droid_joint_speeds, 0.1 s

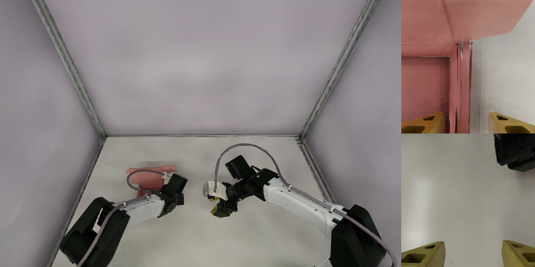R joints 35 94 70 -40 -33 -49, 259 -12 150, -2 66 -75, 100 2 -1, 40. L joints -31 99 50 -9 -21 -30, 363 154 40, 60 5 -80, 8 -100 0, 30. Camera -73 42 861, 70 -2 -71, -1 -100 1

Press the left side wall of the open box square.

[0.00, 0.00, 0.01, -0.01, 0.00, 0.00, 0.57, 0.01, 0.05, 0.01, 0.05, 0.00, 0.00, 0.74]
